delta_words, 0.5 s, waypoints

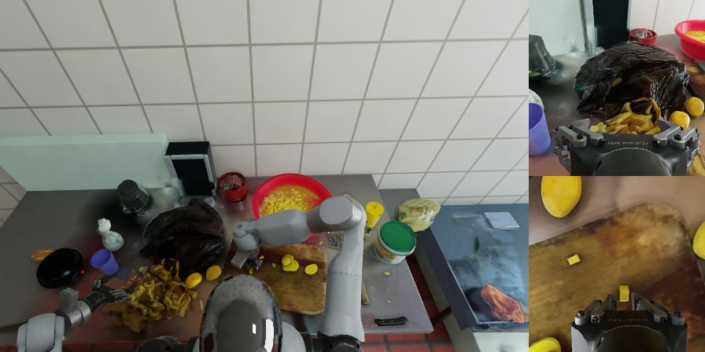R -66 1131 486, 0 100 1, -86 0 51, 22. L -520 989 397, 28 59 76, 94 -2 -33, 102. Camera 1173, -1 74 68, 100 1 0

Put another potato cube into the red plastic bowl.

R left 1 up 3 near 2 tipnear 1 cw 1 close 11
